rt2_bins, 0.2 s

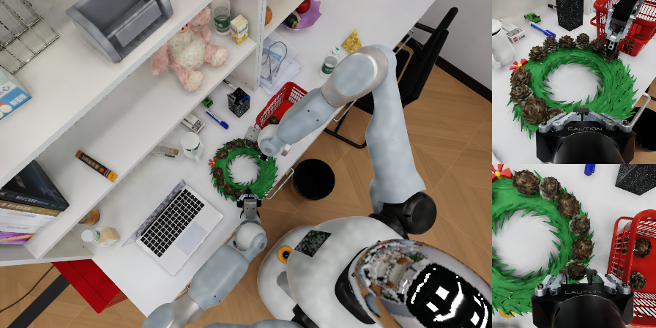R 414 -209 64, 12 -11 -99, 24 -96 14, 33. L 370 -54 38, 49 -48 -73, -70 -71 0, 0. Camera 223 118 1227, 18 -20 -96, -73 -68 0

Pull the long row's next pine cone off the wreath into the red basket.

0 127 128 128 128 129 128 209 128 128 128 128 128 128 255
